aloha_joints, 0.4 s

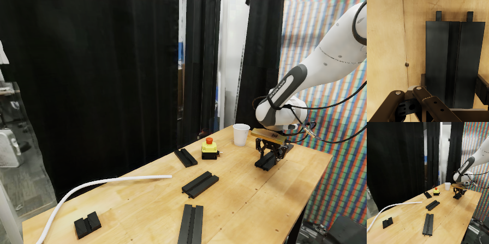R joints -16 22 -9 -125 5 146 55, 506 -238 12, -1 0 -100, 99 14 -1, 64. Camera 115 505 497, 78 -51 -35, -56 -83 -2
[-0.282, 0.378, -0.156, -2.179, 0.081, 2.541, 0.955, 0.73]

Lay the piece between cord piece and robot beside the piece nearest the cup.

[-0.280, 0.345, -0.155, -2.180, 0.084, 2.510, 0.956, 1.00]
